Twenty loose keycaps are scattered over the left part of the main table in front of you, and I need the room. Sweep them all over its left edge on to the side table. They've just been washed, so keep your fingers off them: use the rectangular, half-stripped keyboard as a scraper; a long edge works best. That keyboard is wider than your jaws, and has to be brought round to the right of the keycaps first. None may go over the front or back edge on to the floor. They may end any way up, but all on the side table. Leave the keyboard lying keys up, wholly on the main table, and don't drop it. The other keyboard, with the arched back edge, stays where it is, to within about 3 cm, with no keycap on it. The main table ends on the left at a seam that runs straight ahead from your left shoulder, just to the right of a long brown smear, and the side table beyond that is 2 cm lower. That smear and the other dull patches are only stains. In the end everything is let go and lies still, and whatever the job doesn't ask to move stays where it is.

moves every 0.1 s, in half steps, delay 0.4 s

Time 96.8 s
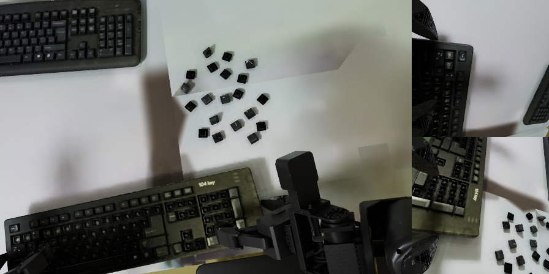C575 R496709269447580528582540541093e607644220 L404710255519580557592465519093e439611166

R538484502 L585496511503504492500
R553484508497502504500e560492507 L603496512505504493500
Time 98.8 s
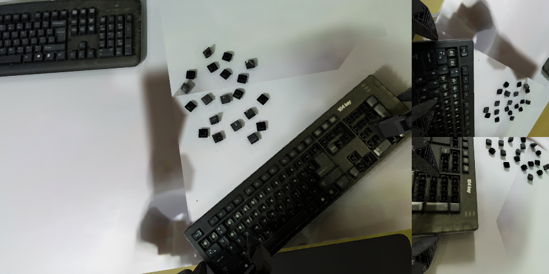C575 R565711319450586510567531567093e644621256 L498709255492573568580464548093e497612141

R486510496495490503500 L541506510505496497500e481526515
R489512490495496503500 L523508510505502495500
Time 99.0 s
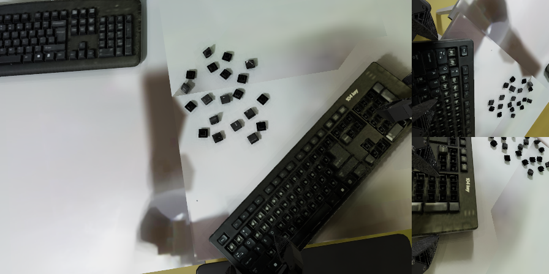C575 R568712325450586507563530572093e642618261 L508710254489573567576463553093e500612141

R482506483495496505500 L511502508
R483502481495496505500 L511498508e489508504
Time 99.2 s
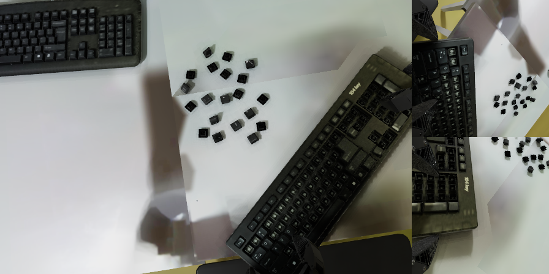C575 R569713328450587506560529574093e640617264 L514711254486573567573463557093e501614143

R485500481495498503500 L511496508e491508505
R485502481 L511496508
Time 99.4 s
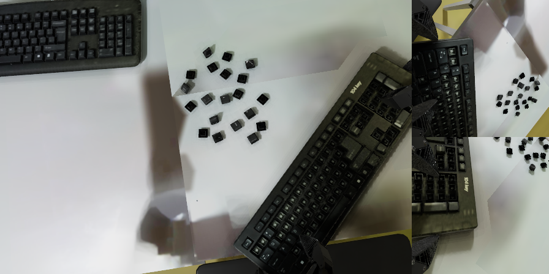C575 R570714329450587505559530575093e639617265 L515712254486572568573461556093e500616144

R483502481495498503500 L511496510
R483500481495498503500 L511496510
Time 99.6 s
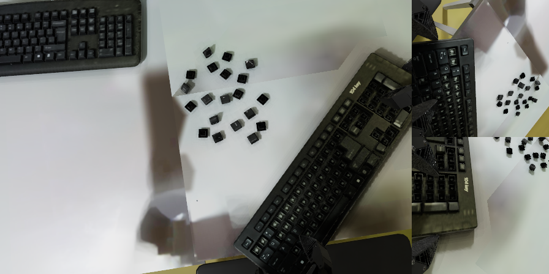C575 R570714329450586505559530575093e639617265 L515712254486572568573461556093e499616144

R485500481495498503500 L511496508
R485500481495496503500 L511496508
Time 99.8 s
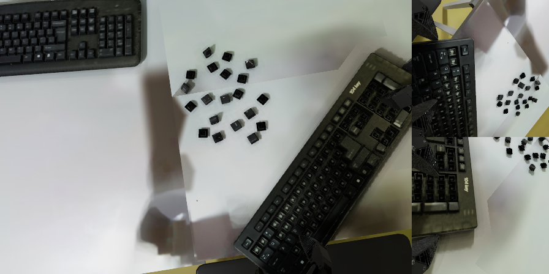C575 R570714329450587505559530575093e639617265 L515713254487572568573461556093e498617144

R497500495495496503500 L501498496
R511498508495498503500 L493500483
